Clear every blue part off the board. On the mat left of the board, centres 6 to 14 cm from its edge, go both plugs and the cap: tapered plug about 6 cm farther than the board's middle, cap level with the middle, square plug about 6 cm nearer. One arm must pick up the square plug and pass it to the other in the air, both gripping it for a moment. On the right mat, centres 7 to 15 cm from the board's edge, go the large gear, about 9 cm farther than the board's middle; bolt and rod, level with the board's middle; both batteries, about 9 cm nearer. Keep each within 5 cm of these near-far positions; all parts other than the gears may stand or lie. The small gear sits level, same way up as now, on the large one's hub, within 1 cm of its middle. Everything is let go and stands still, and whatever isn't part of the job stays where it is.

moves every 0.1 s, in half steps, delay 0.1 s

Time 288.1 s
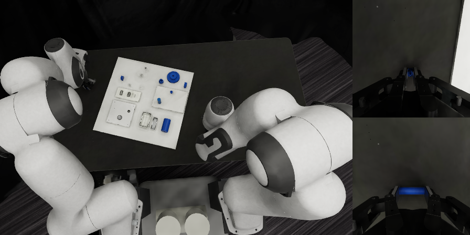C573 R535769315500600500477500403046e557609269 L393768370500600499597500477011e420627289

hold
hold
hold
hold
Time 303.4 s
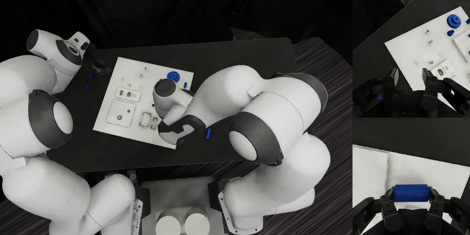C573 R488764327497600497494497400057e549615282 L421742382544588520567483428046e419619277

R597458469503510492490 L518484473508514495500
R607470464503510492490 L512486477504510498500
R609478462503510492490 L508490477504506500500
R611482462504510494490 L508490479502504500500
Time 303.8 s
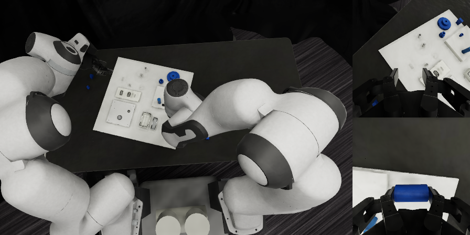C573 R500760323498600496487496401057e551610272 L423741381548585520562483423046e419618276

R588484473504508496490 L506492478
R588488473506510496490 L502492478
R590490473506512496490 L500492480
R590494475504512496490 L500492480
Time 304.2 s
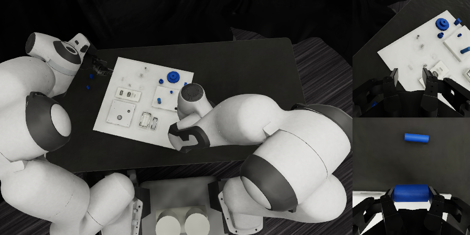C573 R512760319499600497480496402057e552608263 L424741380549585520561483422046e419618275

R586504478504508496490 L499494482
R572512481504504496490 L501494486
R559516484 L501498492
R545514487
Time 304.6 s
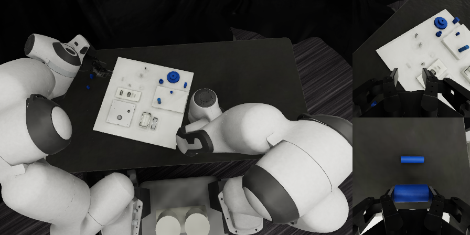C573 R521762316500600498476498403057e553607259 L424740378548585520561484422046e420617274

R531516494
R520520498 L500502504
R514524499 L500502504
R510526497 L500502504
